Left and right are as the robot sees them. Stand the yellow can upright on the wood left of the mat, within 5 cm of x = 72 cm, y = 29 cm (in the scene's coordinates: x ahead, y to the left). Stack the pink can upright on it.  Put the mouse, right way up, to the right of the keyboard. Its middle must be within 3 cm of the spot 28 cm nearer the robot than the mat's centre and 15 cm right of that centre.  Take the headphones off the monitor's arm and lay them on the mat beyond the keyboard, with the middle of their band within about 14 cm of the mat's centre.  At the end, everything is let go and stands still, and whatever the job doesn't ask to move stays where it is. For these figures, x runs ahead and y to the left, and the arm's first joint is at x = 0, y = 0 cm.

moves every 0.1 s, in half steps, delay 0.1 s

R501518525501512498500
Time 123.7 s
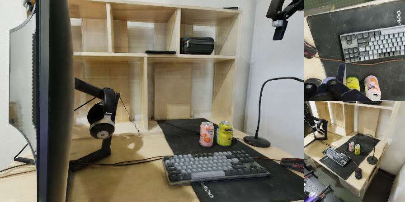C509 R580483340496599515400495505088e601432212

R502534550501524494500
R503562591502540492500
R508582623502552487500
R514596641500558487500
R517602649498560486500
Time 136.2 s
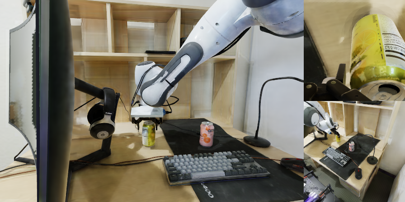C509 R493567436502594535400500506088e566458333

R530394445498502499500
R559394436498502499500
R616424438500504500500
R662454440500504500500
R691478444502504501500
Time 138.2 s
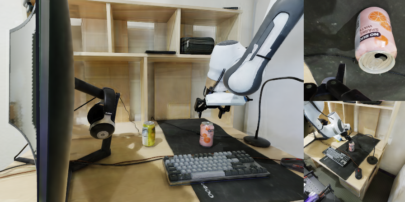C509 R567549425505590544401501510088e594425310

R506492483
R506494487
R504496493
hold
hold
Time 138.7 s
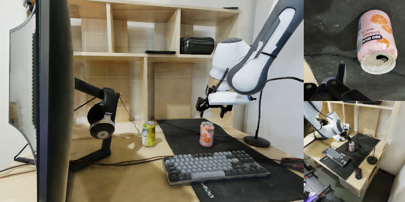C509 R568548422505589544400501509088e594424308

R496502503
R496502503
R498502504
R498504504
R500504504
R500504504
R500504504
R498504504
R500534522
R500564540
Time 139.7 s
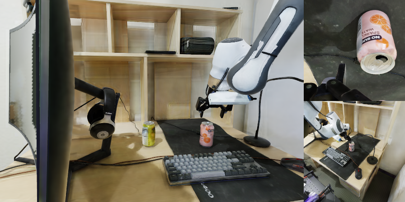C509 R568548422504589544400501509088e594424308

R502590555
R500606567
R497600564
R495584560
R494556548
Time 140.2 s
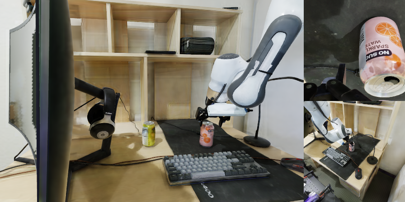C509 R570562428504590543400500508088e594432319

R494534539505502498500
R495516529505502498500
R494506521505502498500
R495502515
R496500513
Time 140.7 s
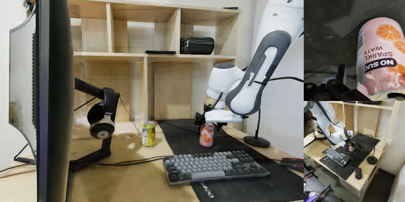C509 R569568432504590543400500509088e592437324

R498502513504502500460
R498502513503502499460
R497502510503502499460
R496502507503500499460
R498502504500500500460
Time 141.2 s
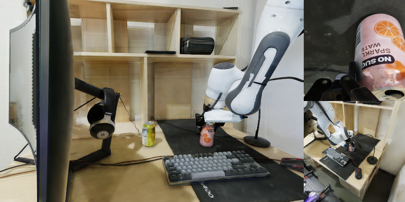C509 R569568433505589545400500509065e591437325

R500504500500500500460
R503504499500500500460
R501504498500500500460
R501504498
R501504498
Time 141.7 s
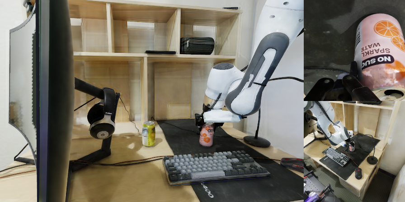C509 R569568434505589545400500509063e591437325

R501504498
R501504498
R501484498
R501464498
R477432497
R453400495
R409384490
R377382483
R353392476496498496490
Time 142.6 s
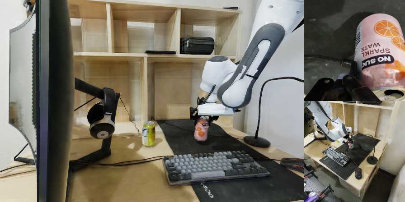C509 R560559435503589546400498509063e590435322

R344402473496498496490
R344408476496498496490
R347408479
R364412481
R377414483496500498490
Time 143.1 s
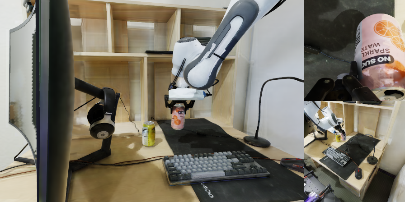C509 R528543433503589546400500507063e581431316

R405428484
R429440485496498500490
R463460488
R486476488
R498486490494500499490
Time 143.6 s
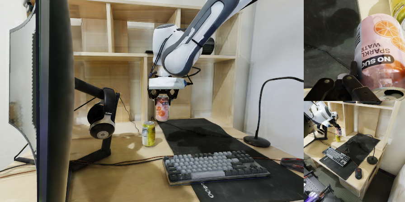C509 R512533432502588547400500505063e576431315

R502488487494500499490
R501488489494500499490
R501488489494500499490
R499488488
R500490491
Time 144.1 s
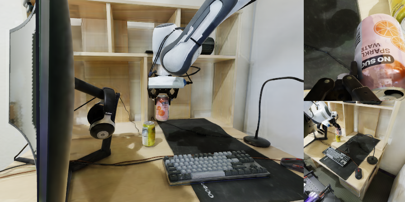C509 R512533431503589546400500506063e576431315

R502492492
R505494494
R506494496
R506496496
R504500496
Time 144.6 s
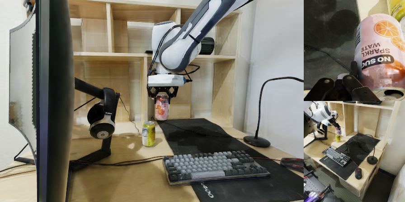C509 R511532431503589545400500506063e576431314

R503502495
R501502494
R501502494
R500502496
hold
hold
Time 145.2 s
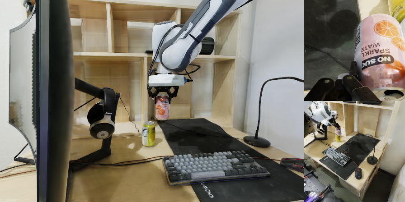C509 R512532430503589545400501505063e576430314

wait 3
R465500512
R429502520
R400506530
R381512541
R401522542
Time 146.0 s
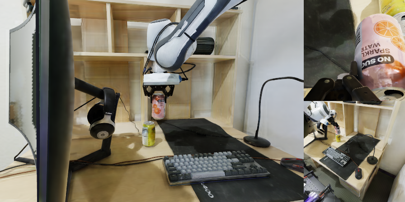C509 R505530430503589545400501504063e574432315

R429530543
R462534539
R483534534
R492530530
R495528524
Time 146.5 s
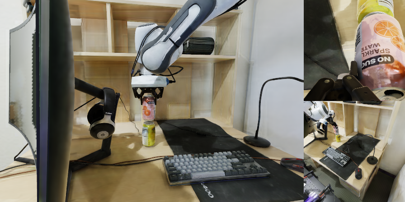C509 R495533432502590544400500504063e569437319

R495526524
R493526523
R490524524
R490524524
R487520525
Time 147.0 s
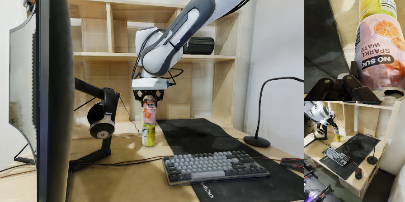C509 R496536432503590543400500505063e569439320

R487516525506502501490
R487512525506502501490
R487510525507502499490
R487510525507502499490
R487510525507502499490
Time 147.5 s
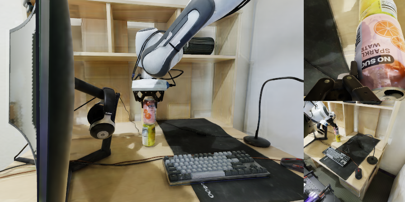C509 R496537432503590543400500505063e568439321

R488510523
R491510518
R496506513
R499502506
hold
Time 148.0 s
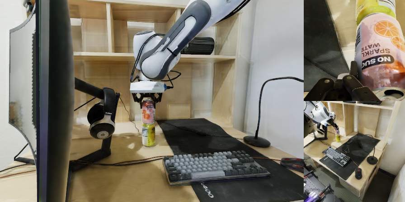C509 R494538435503589545400500506063e566441322

hold
R502500496
R502500496
R502500496
R502500496
R502500496
R502500496
R502500496
R502500496
R502500496498500499525
R502500496498500499525
R502500496498500499525
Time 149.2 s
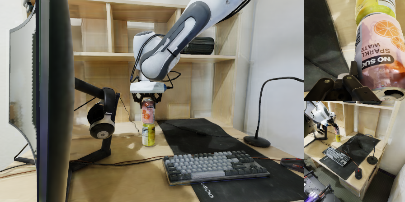C509 R494538436503589545400500506066e566442322

R502500496498500499519
R502500496498500499510
R502500496
R502500496
hold
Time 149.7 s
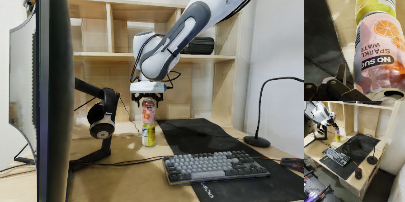C509 R494539436503589545400501506088e566442322

hold
hold
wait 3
R501480489
R501462480
R501432467
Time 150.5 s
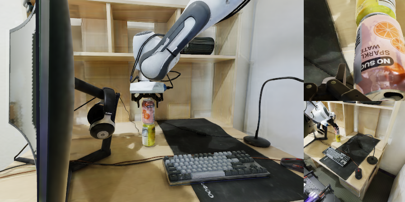C509 R494538435504589545400501506088e566441322

R504408453
R505406445491504504500
R509412442484508510500
R507440445469516518500
R506464452458522526500
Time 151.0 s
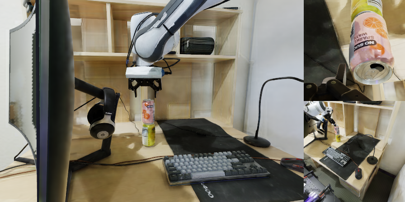C509 R491524428502592540400498509088e568435316

R499486457449526530500
R488494465447528534500
R479500467446530536500
R469506469446530536500
R466510470445532535493
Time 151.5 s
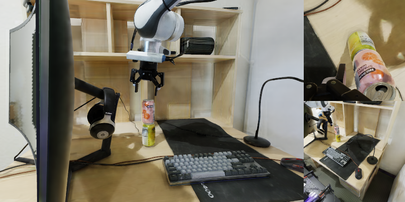C509 R491521416488599509406486530088e573434317

R463510470444532537493
R464508473444534537489
R465506476444536537494
R465504476443538534489
R464502478443538534494
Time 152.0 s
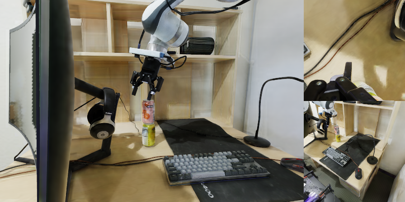C509 R486522406466591478417481552074e576439323

R462500478441538533489
R460498482439538532494
R457500487439538532490
R454500490439538532495
R453502496443536529500
